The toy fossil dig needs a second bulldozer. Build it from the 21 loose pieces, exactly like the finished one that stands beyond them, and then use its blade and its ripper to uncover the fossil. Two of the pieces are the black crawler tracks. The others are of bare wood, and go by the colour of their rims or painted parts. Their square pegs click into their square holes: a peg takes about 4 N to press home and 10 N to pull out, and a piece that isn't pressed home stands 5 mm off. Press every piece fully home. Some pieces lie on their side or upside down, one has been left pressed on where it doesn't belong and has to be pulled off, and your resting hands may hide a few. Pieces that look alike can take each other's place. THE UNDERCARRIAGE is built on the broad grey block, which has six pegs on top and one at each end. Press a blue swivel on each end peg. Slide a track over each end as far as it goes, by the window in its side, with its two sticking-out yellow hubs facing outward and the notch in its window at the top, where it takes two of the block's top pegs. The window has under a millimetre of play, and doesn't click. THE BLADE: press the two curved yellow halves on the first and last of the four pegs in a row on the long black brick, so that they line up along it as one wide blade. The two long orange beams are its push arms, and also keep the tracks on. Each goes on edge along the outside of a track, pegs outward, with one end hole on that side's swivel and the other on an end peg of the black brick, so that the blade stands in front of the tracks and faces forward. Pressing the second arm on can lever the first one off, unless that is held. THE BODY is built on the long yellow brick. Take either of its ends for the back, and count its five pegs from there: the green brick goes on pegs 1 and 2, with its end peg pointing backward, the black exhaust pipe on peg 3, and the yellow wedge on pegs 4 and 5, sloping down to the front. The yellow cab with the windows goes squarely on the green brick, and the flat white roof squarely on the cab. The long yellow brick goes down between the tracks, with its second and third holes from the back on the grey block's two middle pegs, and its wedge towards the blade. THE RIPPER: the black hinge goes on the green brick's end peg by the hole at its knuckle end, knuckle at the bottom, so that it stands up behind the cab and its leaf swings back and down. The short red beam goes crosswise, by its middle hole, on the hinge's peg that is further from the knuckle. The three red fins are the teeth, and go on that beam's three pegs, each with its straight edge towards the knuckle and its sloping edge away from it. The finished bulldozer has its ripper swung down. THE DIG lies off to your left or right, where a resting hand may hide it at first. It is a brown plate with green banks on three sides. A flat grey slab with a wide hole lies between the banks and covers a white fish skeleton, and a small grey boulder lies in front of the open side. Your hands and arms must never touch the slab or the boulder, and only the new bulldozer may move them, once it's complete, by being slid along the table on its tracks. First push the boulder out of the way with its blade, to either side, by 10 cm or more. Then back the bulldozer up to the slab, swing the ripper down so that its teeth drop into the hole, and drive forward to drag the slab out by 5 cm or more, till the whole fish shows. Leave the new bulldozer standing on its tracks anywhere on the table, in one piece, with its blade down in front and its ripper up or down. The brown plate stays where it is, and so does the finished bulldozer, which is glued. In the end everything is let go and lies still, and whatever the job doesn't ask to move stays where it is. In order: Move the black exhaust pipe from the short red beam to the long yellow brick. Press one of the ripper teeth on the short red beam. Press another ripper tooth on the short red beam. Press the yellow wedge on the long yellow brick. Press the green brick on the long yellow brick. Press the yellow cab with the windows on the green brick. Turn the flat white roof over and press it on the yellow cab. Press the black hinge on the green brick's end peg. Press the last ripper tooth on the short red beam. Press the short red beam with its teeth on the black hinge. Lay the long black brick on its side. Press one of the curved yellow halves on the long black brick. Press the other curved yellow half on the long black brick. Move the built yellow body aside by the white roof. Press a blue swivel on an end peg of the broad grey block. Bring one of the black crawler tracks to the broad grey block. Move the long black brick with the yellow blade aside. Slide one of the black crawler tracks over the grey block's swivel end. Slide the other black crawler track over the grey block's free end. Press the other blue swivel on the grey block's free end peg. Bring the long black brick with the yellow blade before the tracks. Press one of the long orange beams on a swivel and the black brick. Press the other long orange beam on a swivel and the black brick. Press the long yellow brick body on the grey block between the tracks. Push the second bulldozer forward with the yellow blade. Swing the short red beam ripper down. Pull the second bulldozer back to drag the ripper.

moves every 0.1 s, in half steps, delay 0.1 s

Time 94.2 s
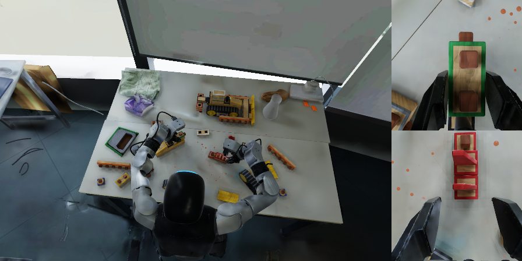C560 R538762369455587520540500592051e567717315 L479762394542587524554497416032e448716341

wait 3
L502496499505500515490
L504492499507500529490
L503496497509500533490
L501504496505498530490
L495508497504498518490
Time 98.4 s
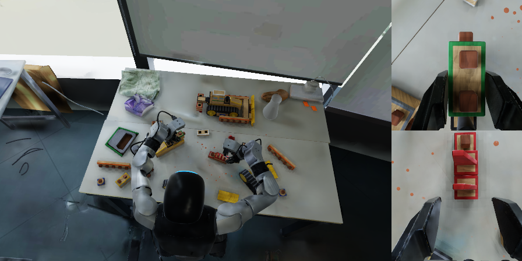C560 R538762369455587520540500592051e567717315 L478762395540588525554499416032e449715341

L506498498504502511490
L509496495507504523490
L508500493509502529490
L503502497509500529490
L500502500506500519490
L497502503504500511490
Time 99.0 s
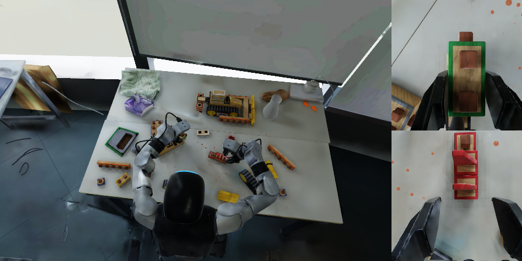C560 R538762369455587520540500592051e567717315 L480763393528592528552510415032e450715341

L493504504
L497506503
L489504504
L485502505
L481504506
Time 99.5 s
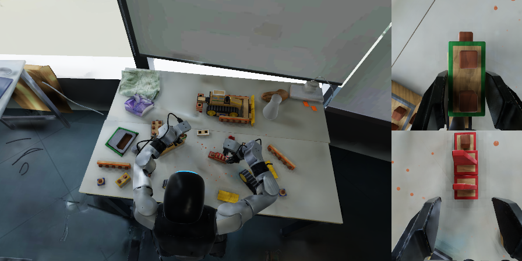C560 R538762369455587520540500592051e567717315 L480764394525592529552512415032e451715341

L479504507
L480506504503498489490
L480508502505498475490
L487510500496496468490
L492512501486496469490
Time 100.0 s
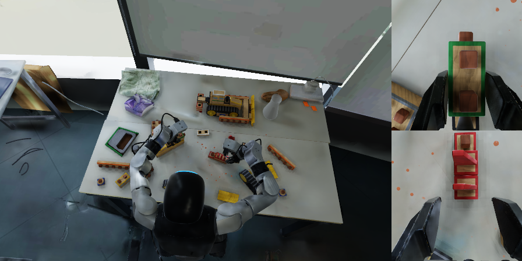C560 R538762369455587520540500592051e567717315 L478764395534589530551509415032e447717340

L499512498486498482490
L507508496494498494490
L507504496
L507504496
L507504496
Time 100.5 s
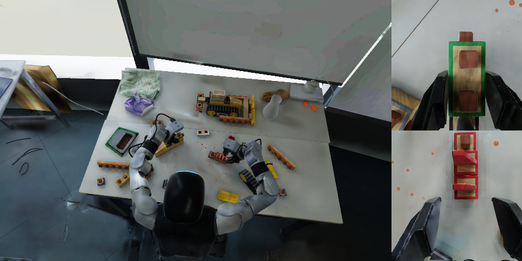C560 R538762369455587520540500592051e567717315 L477765395541587526554500416032e446718340

L507504496
L507504496
L507504496
L504504494
L504504494
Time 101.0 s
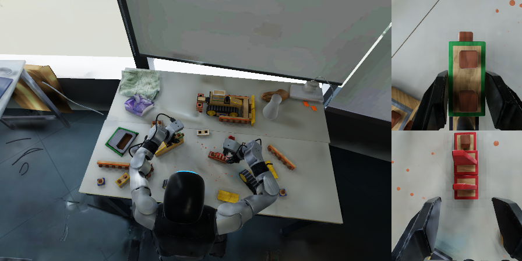C560 R538762369455587520540500592051e567717315 L477765395541587527554500416032e446718340

L504504494
L505504496
L505504496
L503504495
L503504495
L503504497
L503504497
L503504495
L503504495
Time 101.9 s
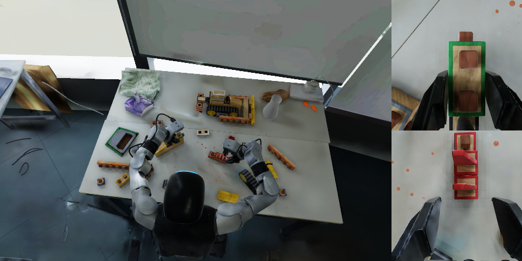C560 R538762369455587520540500592051e567717315 L477765395541587527554501416032e446718340

L503504495
L501504497
L500506500500500500490
L495522491494498502490
L489538485491498505490
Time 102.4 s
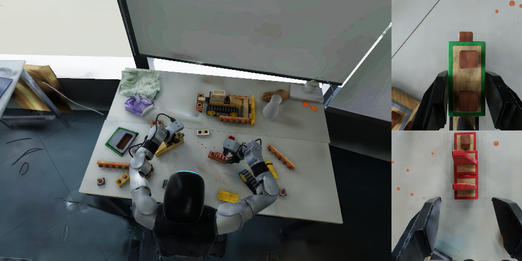C560 R538762369455587520540500592051e567717315 L477765395541587527554501416032e446718340

L484550476485496505490
L479560467481494506490
L475564462482494508490
L473570456483494512490
L474568458479494513490
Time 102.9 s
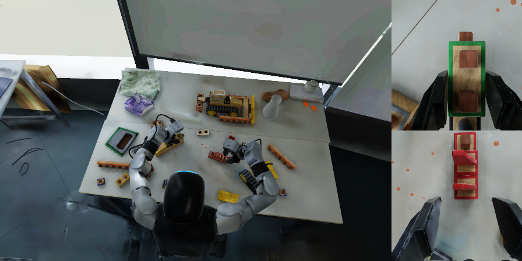C560 R538762369455587520540500592051e567717315 L477766395542587527554501416032e446719340

L472566459473492515490
L482548470480494509490
L489530480489498506490
L499514490496500501490
L502498499499500498490
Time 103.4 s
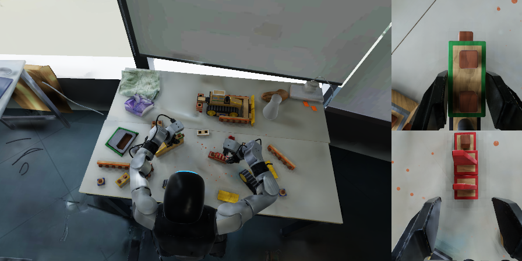C560 R538762369455587520540500592051e567717315 L477767395541587527554501416032e446719340

L502498499499500498490
L503496501499500498490
hold
hold
hold
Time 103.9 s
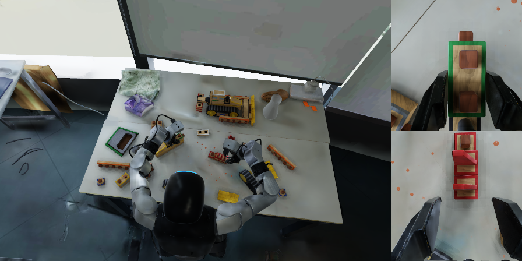C560 R538762369455587520540500592051e567717315 L477767394541587527555500416032e446719340

hold
L500498500502502499521
L500498500502502499521
L501498502502500499518
L497498503
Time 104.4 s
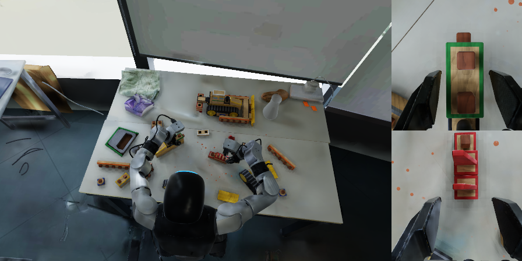C560 R538762369455587520540500592051e567717315 L478767394542587526554500416050e446719340

L496500501
L494500502
L496500501
L496500501
L494500502
L496480501
L496460501
L496444501
L496442501
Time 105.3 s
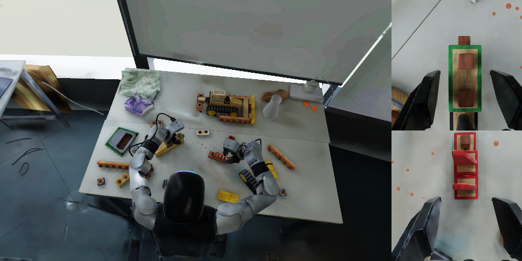C560 R538762369455587520540500592051e567717315 L478762394541587527554500416051e445717340

L489432472
L482424443498496501500
L470430428500494500500
L472450425
L466462433499496498500
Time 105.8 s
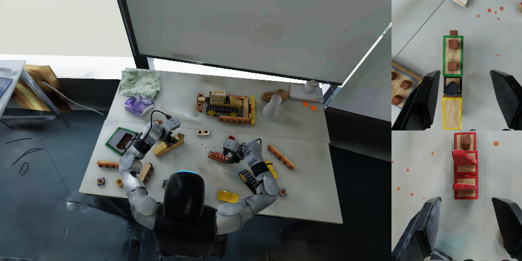C560 R538762369455587520540500592051e567717315 L473748386540587528556501417051e436711337

L461468437
L454472437
L451476440499498498500
L451480440
L449484441501496497500
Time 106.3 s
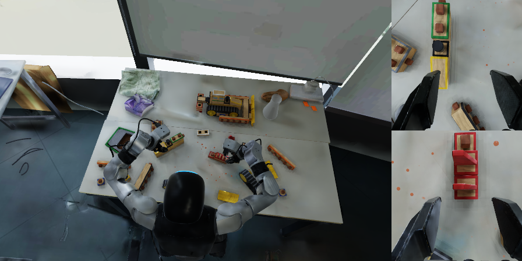C560 R538762369455587520540500592051e567717315 L463742373540588528558500418051e424709328

L447486441e447470427
L448486443e452458415
L448490443501500497500
L455500445
L453492452503500495500
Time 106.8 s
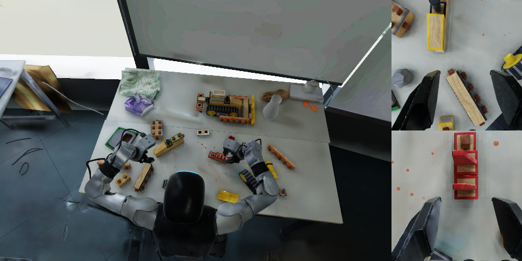C560 R538762369455587520540500592051e567717315 L449742359537588528561500420051e414702311

L452490455504500494500
L457488459508502493500
L462496462507502489500
L449516453501498491500
L433528448495494497500
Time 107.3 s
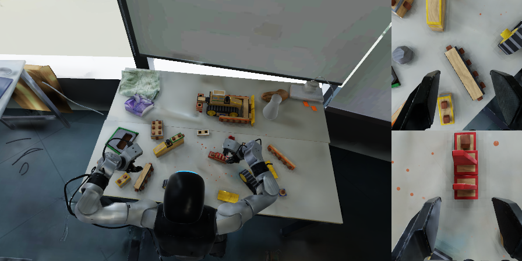C560 R538762369455587520540500592051e567717315 L439739350540586532560502420051e417686291

L417548445480492502500
L431562449470488503500
L453546465476490504500e497514497
L481514487492494502500e497512497
L485510492495494504500
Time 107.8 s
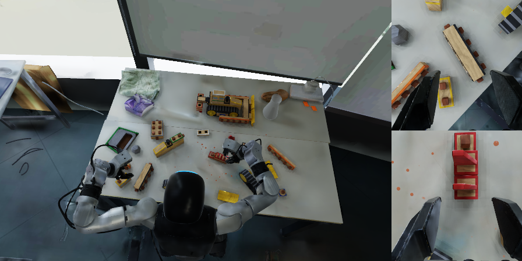C560 R538762369455587520540500592051e567717315 L430742344541586529559498420051e414694285

L486512490492492502500
L490506495496496501500
L492506494
L492504496
L491504497
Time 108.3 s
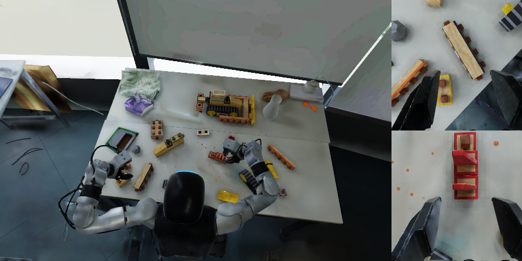C560 R538762369455587520540500592051e567717315 L429743343541587528560497420051e413695285

L491504497
L491504497
L491504497
L491504497
L491502499
L494500500
hold
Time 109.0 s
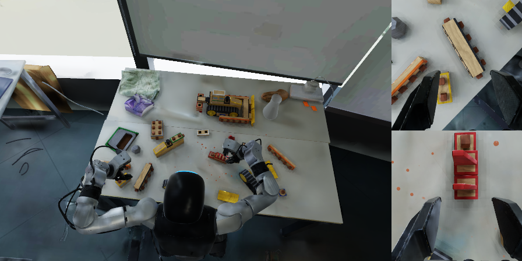C560 R538762369455587520540500592051e567717315 L428744343540587527561497421051e413695285

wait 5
L508500512496508489500
L518502524495518477500
L522506529495522466500
L519508527497520459500
L512512524502514455500
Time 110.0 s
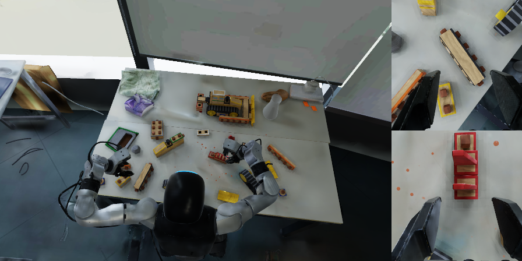C560 R538762369455587520540500592051e567717315 L431744347553582520552488415051e412696292

L505516523507510456500
L490522516515500455500
L479528513522494457500
L456532501526484464500
L442534496531478473500
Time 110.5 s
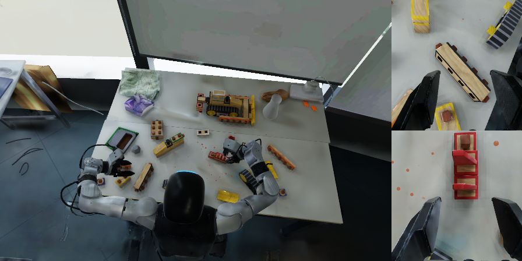C560 R538762369455587520540500592051e567717315 L430751349577561521542477412051e412700302

L446522496527480485500
L443518493526478496500
L439518482524476503500
L441514485527476504500
L464488520532486502500
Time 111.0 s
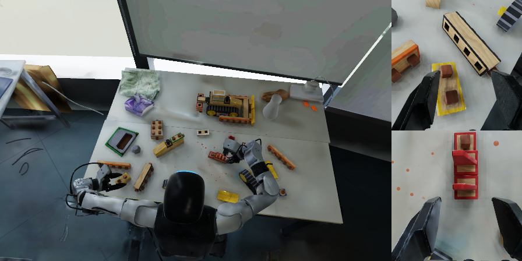C560 R538762369455587520540500592051e567717315 L418763340577552538554480418051e410711302

L468484517527488506500
L468494500518488509500
L468504485509488510500
L474502492509490508500
L476502491506490506500
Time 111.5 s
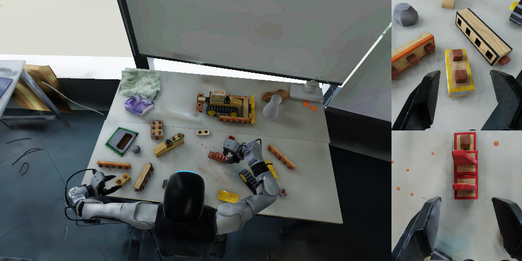C560 R538762369455587520540500592051e567717315 L412763339572549550560492421051e410716297

L480502492504492507500
L480502492504492507500
L482504491504492505500
L480504492504492505500
L483502493502494506500
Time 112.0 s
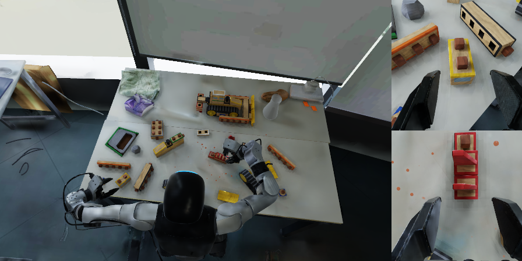C560 R538762369455587520540500592051e567717315 L409765337567549555565497424051e409718294

L486500494
L490500495e501502489
L493500498
L496500499
L496500501
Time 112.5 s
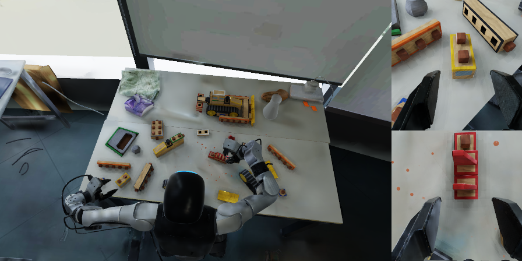C560 R538762369455587520540500592051e567717315 L407765336565550557566499425051e410719292

L497502497
L497502497
L495502497
L497502497
L496502495
L496500495
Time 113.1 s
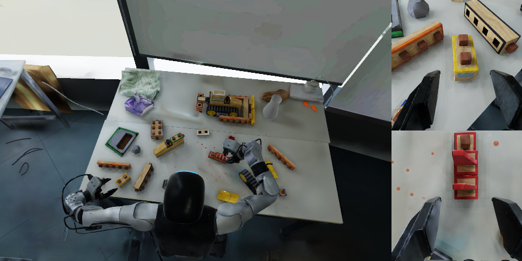C560 R538762369455587520540500592051e567717315 L407765336565549558566500425051e410719292

L497500497
L497500497
L497500497
L504510499496490499500
L512520498496482499500
L520524502496488499500
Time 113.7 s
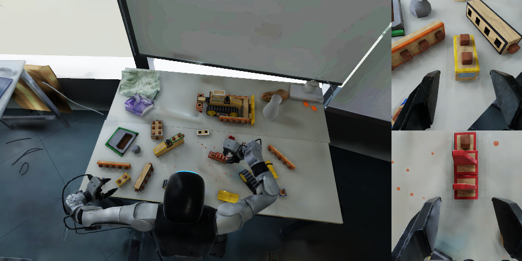C560 R538762369455587520540500592051e567717315 L408766337563549560569499428051e409718292

L521520508
L522522516
L526528517
L527528519
L524530515494500500500e501512497
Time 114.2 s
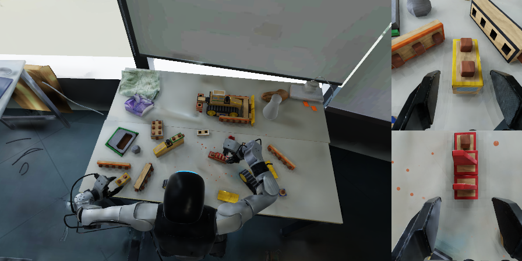C560 R538762369455587520540500592051e567717315 L413770341561549562571500430051e409718292

L520526510494500500500e501510496
L514518512
L509508510
L508508504
L504506501
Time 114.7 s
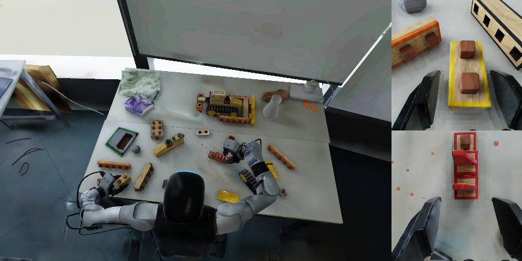C560 R538762369455587520540500592051e567717315 L416773344561550561571499430051e410720292

L502504499
L501504496496498499460
L501504496496498499460
L501504496496500499463
L500504494496500499470
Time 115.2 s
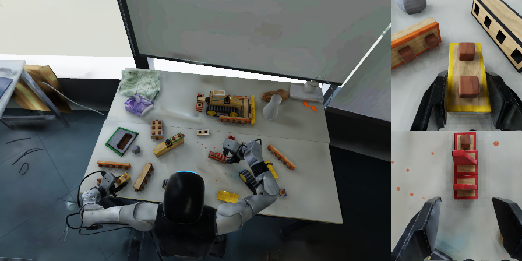C560 R538762369455587520540500592051e567717315 L417774345561550562572499430032e410720293

L498504494497500499470
L498504494497500499470
L498504494
L498504494
L499504496
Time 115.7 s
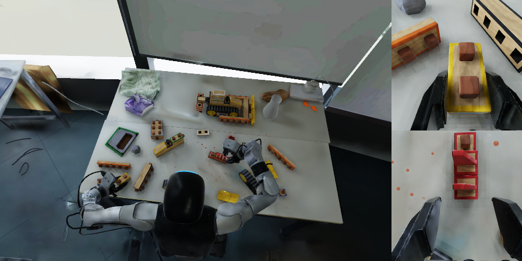C560 R538762369455587520540500592051e567717315 L417774345561550562571499430032e410719293

L499504496
L499488496
L499474496
L525444513497502499490
L553422533499506498490
L572428540501508497490
L575450537500504494490
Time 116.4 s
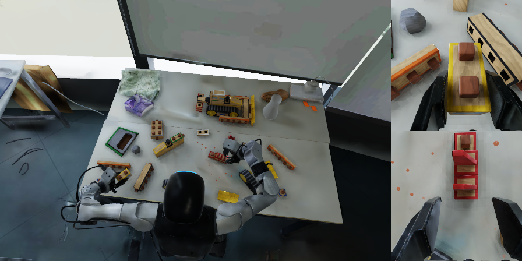C560 R538762369455587520540500592051e567717315 L421764347562552559569500427032e409709295

L569466532498502494490
L572468534497504497490
L572470534497504499490
L572472534497504499490
L572476534496504499490
